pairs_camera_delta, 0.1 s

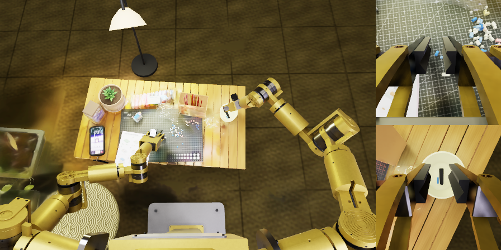R 212 -90 1359, -11 1 99, 94 -33 10, 25. L -156 37 1418, 10 -26 96, 99 15 -7, 17. Camera 1379, -2 -34 -94

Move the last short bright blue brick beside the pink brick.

R: position x=+0 y=+0 z=+0 grip=+1 | L: position x=+0 y=+1 z=+2 rotation rx=+0.0 ry=-0.2 rz=+0.0 grip=+2
